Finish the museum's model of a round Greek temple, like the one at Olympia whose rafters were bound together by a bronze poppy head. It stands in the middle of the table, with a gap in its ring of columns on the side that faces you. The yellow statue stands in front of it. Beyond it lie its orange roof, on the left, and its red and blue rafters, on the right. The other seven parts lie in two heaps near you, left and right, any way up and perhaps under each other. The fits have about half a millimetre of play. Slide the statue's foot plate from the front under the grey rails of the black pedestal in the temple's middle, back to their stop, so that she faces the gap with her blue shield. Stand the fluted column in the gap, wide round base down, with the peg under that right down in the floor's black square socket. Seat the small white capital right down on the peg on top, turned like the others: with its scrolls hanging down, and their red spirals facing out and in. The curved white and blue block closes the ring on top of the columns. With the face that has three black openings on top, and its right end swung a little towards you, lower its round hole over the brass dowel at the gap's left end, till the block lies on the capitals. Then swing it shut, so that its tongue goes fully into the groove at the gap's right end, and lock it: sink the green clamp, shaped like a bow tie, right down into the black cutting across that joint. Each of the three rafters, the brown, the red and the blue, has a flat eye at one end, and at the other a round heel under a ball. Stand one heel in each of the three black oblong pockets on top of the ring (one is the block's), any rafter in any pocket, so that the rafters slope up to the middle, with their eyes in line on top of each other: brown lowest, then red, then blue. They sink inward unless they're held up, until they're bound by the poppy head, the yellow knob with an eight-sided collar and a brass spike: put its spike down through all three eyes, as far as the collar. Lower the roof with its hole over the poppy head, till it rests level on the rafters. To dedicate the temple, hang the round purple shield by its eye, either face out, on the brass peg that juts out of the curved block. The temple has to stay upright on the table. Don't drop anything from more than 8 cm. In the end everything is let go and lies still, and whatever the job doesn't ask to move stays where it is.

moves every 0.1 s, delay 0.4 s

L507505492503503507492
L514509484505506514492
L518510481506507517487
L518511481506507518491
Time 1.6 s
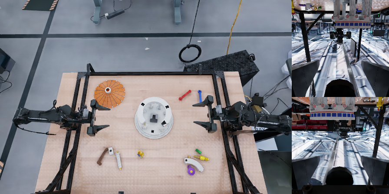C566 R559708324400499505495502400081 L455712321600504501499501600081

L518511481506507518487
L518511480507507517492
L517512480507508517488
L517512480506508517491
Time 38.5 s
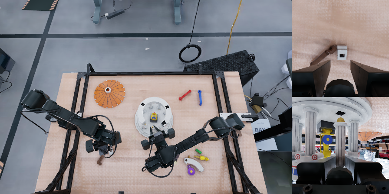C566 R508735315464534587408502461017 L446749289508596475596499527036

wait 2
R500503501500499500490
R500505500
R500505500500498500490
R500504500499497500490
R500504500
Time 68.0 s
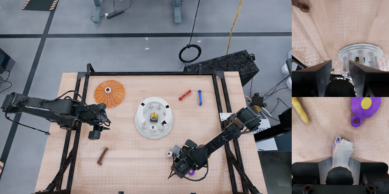C566 R544759279479597515444501417029 L452725313557581490509506599031

L495502500
L495502500500500499500
L496502501
L497501500
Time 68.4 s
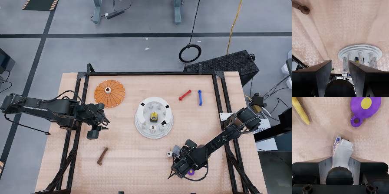C566 R544759279479597515444501417029 L450725313558581489509507599031

hold
hold
hold
hold
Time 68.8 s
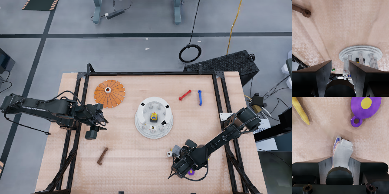C566 R544759279479597515444501417029 L449725313559580489509507599031

R501495500 L502500499502501498500
R500488500 L504501497504502497500
R499484499 L504501495506504496500
R498484499 L504501496506504496500
R499485500499500501490 L504501496506504496500
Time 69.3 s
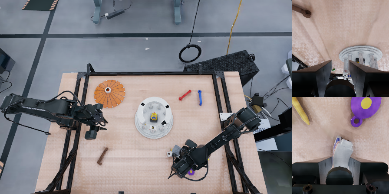C566 R545759279479597515444501417029 L449725313559580489510506599031

R496486500496502503490 L505501495507504496500
R494487499494504504490 L505501494508504496500
R493487499494504505490 L505501494508505495500
R493486499494504506490 L505501495508505495500
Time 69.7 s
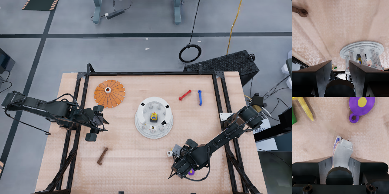C566 R544753279479597515444501417029 L451726312563577492515498599031

R495491499496503504490 L503501497505503497500
R493493499493504505490 L505502495507503496500
R490493498490506508490 L508502492511505494500
R490493498491505507490 L507501492510505494500
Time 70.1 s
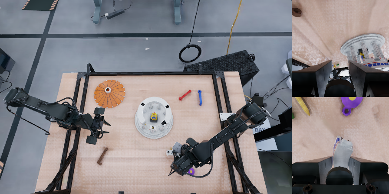C566 R542747278473596509440490420029 L453726309568573496521486597031

R490494498491505507490 L507501492511505494505
R489494499490506509490 L508502491513506493505
R490495499491505508490 L507501492510505494500
R490496499491505507490 L508501492510504494500
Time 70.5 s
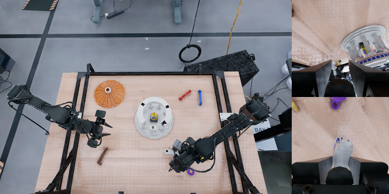C566 R538745278465594501436477427029 L455726307573568501525472593031

R488494498489505508490 L509501491512504493500
R490495498491505507490 L507501492511504493500
R490495498491505507490 L507501492511504494500
R489495498490505508490 L509502490512504493500
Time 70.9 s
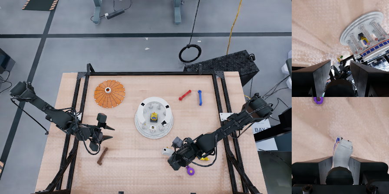C566 R535743277455589492435462434029 L458727303578562504529458586036

R489496498490504507490 L508501491511503494500
R490495499490504507490 L508501492511503494500
R490495498490504508490 L508501490512503494500
R489494498490504508490 L508501490512503494500
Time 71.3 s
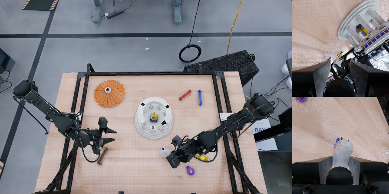C566 R530741277445582484435447446029 L462727300585552509529441575036

R489494498490504508490 L509501490511502494505
R489495499490504508490 L510502491512501493505
R490495498490503508490 L509501490512501493500
R490495499490503507490 L509501490511501494500
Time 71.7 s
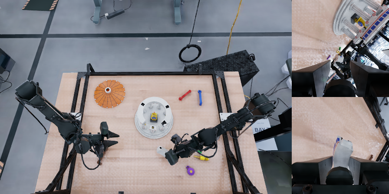C566 R526739276436573478439433457029 L465727296589543513526427563036

R490495499491503507490 L509501489511501495500
R490495498491503507490 L509501488512500494500
R494497499494502505490 L506501492508500496500
R494497500493502505490 L507501492507500497500
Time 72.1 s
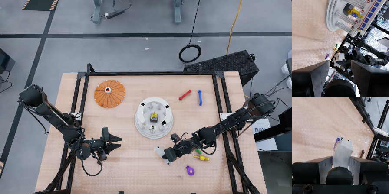C566 R522737276427562472445422470028 L469728292593533517521416550041

R492498499492502506490 L509501491509499496500
R491496499491502507490 L510500489511499495500
R492496499493501505490 L507500490508499496500
R493496499494501505490 L507501491507498497500
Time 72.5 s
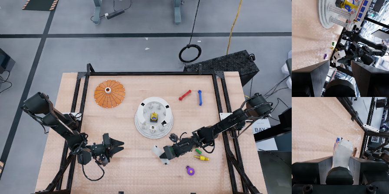C566 R519736275421553469451415480028 L472729288595525520516409539041

R493496499493501506490 L509501490509498497500
R492496499492501506490 L510501489510498496500
R491496499493502506490 L509501489509498496500
R495498499496501504490 L505501493505498498500
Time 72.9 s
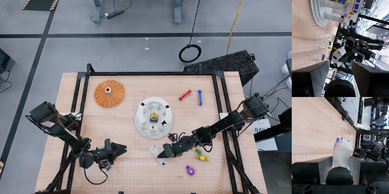C566 R515734275417543465457410490028 L476729284596516524509404527041

R496498499496500504490 L506501493505498499500
R495498499494500504490 L508502491506497499500
R493497499493501505490 L510501489508497498500
R494497499494501505490 L509501490508497499500
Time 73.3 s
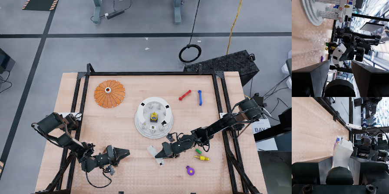C566 R512733275413533464465406500028 L479729280596509528504401516041

R494497500495501505490 L508500490506497499500
R496499500497500503490 L505501494504498499500
R496498500497500502490 L506500497502499499500
R497498500497500502490 L508500500502499500500
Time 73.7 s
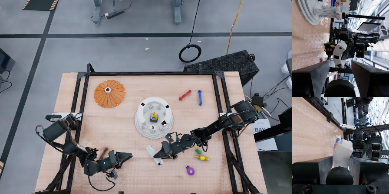C566 R510732274411524462471405507028 L483730277594504533502400506041

R497497499497500503490 L510500500
R497498499498500503490 L508501499502499500500
R497499500498500502490 L507501499
R497498500 L506500499
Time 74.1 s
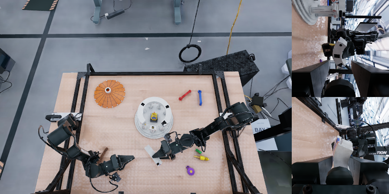C566 R508731274410519462474404511028 L486730275593502535501400502041

R498499500498500501490 L506500499501500500500
R498499500 L506500500
R498498500498500502490 L505501500502499500500
R498499499 L504501500
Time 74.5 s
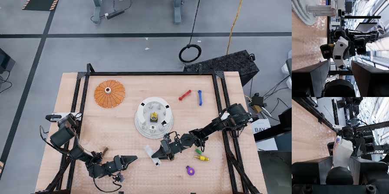C566 R507731274409516461477404514028 L489730276593501537501400500041

R498499500498500502490 L505500500
R498499500 L505500499
R498498500498500502490 L505501500501500500500
R498499500 L505501499
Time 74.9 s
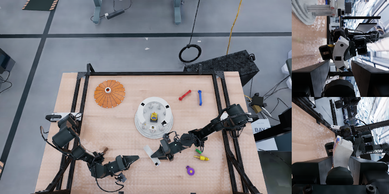C566 R507730274409513461479404516028 L491730275593500537501400498041

R498499499 L505501500502499500500
R499499499499500501490 L504500499
R498499500 L504500500
R499499500499500501490 L503500500
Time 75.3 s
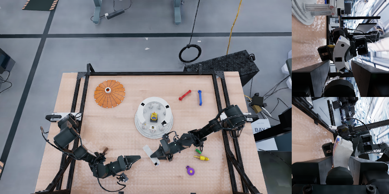C566 R506730274409511461481403518028 L493731276593500538501400498041

hold
hold
hold
hold
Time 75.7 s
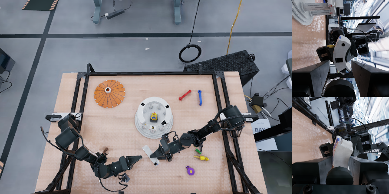C566 R505730274408509461482403519028 L495731276592500539501400496041

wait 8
L508500504503500501500
L514500506505499502500
L515501508506499502500
L510501505504500501500
L508500504
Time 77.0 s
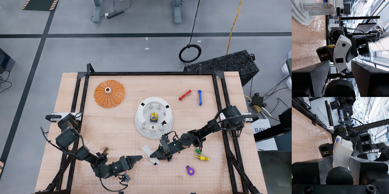C566 R505730274408509461482403519028 L496731276592500538501400496041

L508499503
L507500503
L506499503
L505499502
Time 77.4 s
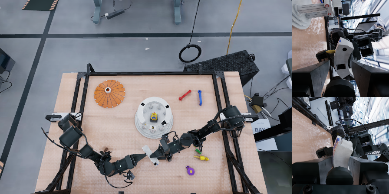C566 R505730274408509461482403519028 L500731279592499539503401490041

L505500502
L505500502
L505500502
L503499501
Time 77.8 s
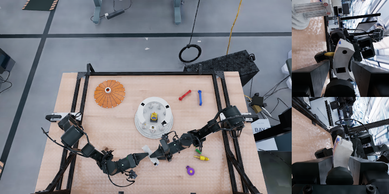C566 R505730274408509461482403519028 L503731280592499539504401490041

hold
L500500501500500500460
L500500501500500500460
L500500500500500500472
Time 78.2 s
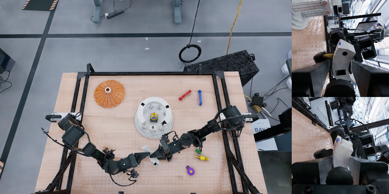C566 R505730274408509461482403519028 L505731280592499539504401490041

L500500500500500500472
L499500500500500500472
hold
hold
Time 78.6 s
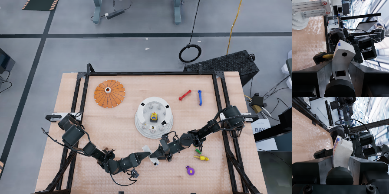C566 R505730274408509461482403519028 L505731280592499539504401490029

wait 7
R500500500499500500514
R500500500499500500511
R500501501500500500509
hold
hold
hold
hold
hold
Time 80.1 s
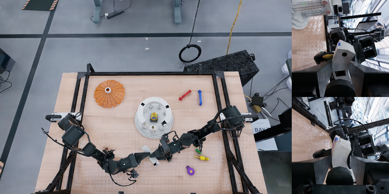C566 R505730274408508461483404520038 L504731280592499539504401489029

R506500502
R511499505
R514498506
R514498505
R508499503
R508500503500500498500 L501500503499502502490
R512500503499500497500 L501499506497503504490
R515501504499499496500 L501497509496504505490
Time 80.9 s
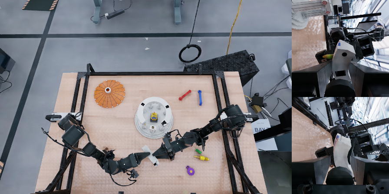C566 R510730276408509461482404520038 L505731280592499539504401490029

R514502504499499496500 L500497509496504505490
R514502504499499496500 L500497508496505505490
R509501502499500497500 L500499505498503504490
R509501502498500495500 L501498505497502504490
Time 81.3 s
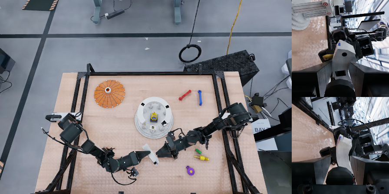C566 R515730278409511461479404521038 L505731282593505536508401493029

R512503502497499493500 L501497506495502506490
R514506502497499491500 L500497508494503507490
R514505502497499491500 L500497509494503507490
R509503502498500494500 L500498506496502504490
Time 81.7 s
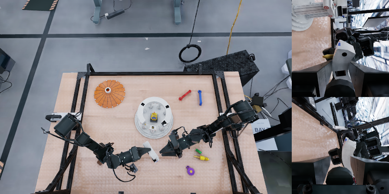C566 R519730279410516460474406521038 L505730285594512532514401496029

R510503502498500494505 L500499505496501505490
R512503502498500493505 L500499506495501506490
R515505502498499492500 L501498506493501507490
R515506502497499491500 L501498507493501507490
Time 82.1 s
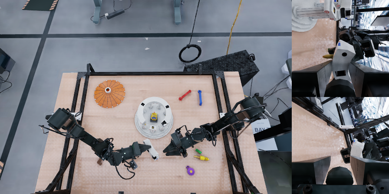C566 R524733280412525459463411525038 L505729288593523527523403505029

R509504502498500494500 L500498504496501505490
R509504502498500494500 L500498504496500504490
R512504502498501493500 L500498505495499505490
R515505503497501491500 L501497506493500507490
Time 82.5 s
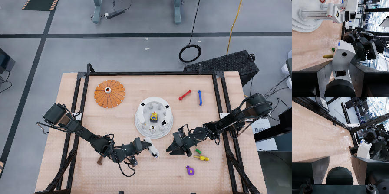C566 R529734281416532457454416527042 L505728290591534524532406512029

R514505503497501491500 L500497506493500507490
R509503502499500494500 L500499503496500505490
R509502501498500494505 L500499504496499504490
R512504502498501493505 L500498504494499505490
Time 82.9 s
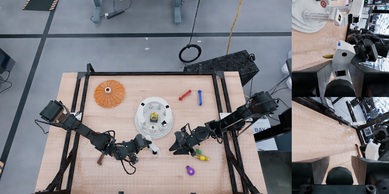C566 R534736281419539457446422531042 L505728292588542522539410518029

R515506503498501491500 L500498506493498507490
R514505503497501491500 L500498505493498507490
R508503502498500494500 L500498504496499504490
R509503501499501494500 L500499504496499504490
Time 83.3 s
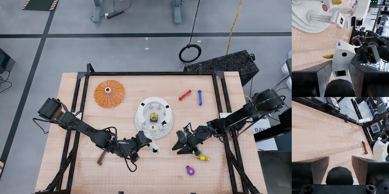C566 R538737282422546456439428533046 L505727294584550519545414525029

R512503501498501493500 L501498505494498506490
R514505502498501491500 L500498505493498507490
R514505503497502491500 L500498505493498507490
R509503501498501495500 L500498503496498504490
